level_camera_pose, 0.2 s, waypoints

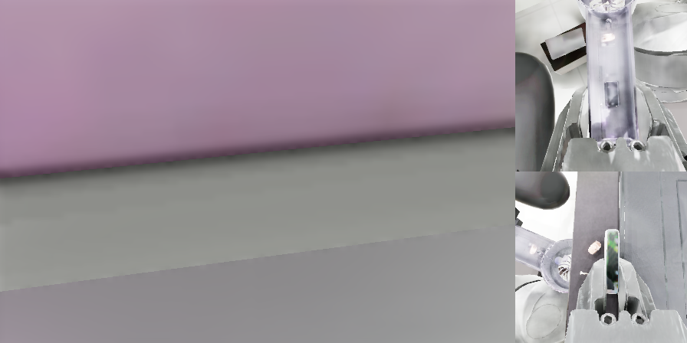R 81 374 519, 70 70 13, 22 -4 -97, 10. L 98 427 661, -11 75 -65, -99 0 17, 38. Camera 394, 0 54 84, 100 0 0
R520594380570570513522496403010 L524607415489575435401500517038

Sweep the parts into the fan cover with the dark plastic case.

R519594383569571516527496404000 L524607415488575435401499517000
